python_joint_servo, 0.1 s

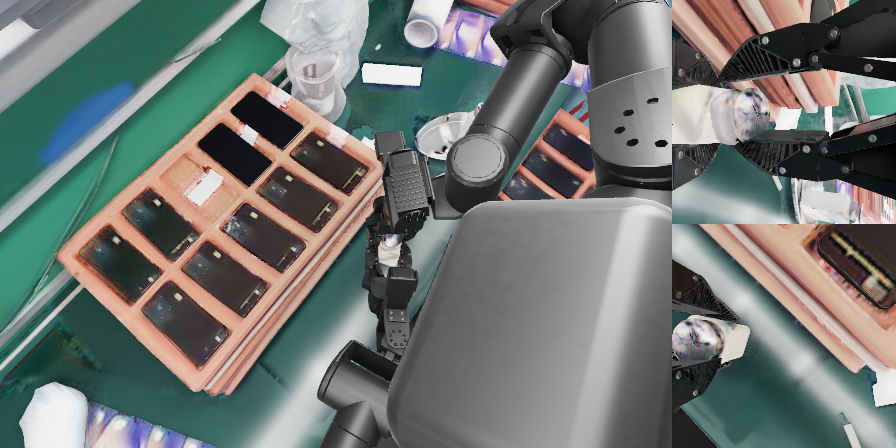R joints -58 -72 105 -154 -140 -50 -76, 198 -216 100, 1 -2 -100, -79 -62 1, 42. L joints -21 24 -90 -108 25 18 26, 201 -216 50, 42 -81 -41, -89 -45 -3, 44. Camera 163 56 844, 18 -30 -94, -86 -52 0
right.servo_j([-1.016, -1.261, 1.837, -2.693, -2.446, -0.877, -1.319])
right.gripper.move(0.042)
left.servo_j([-0.359, 0.427, -1.573, -1.891, 0.435, 0.306, 0.455])
left.gripper.move(0.044)

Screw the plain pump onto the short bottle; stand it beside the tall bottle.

right.servo_j([-1.017, -1.259, 1.834, -2.699, -2.448, -0.874, -1.312])
right.gripper.move(0.028)
left.servo_j([-0.359, 0.432, -1.572, -1.902, 0.435, 0.309, 0.454])
left.gripper.move(0.077)
